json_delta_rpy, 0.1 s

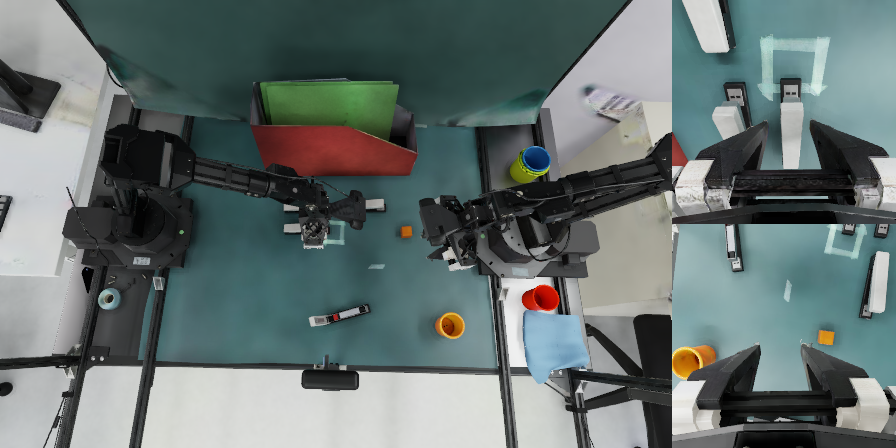R -58 -211 168, -14 42 -90, 98 20 -5, 41. L 20 48 41, 1 1 -100, -100 -2 -1, 42. Camera -268 -2 975, 30 -1 -95, 2 -100 1

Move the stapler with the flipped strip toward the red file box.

{"right": {"position": {"x": -13.2, "y": 11.9, "z": -16.0}, "rotation": {"roll": 2.9, "pitch": 1.3, "yaw": 0.8}, "grip": 0.64}, "left": {"position": {"x": -0.2, "y": 0.9, "z": 6.2}, "grip": 0.63}}
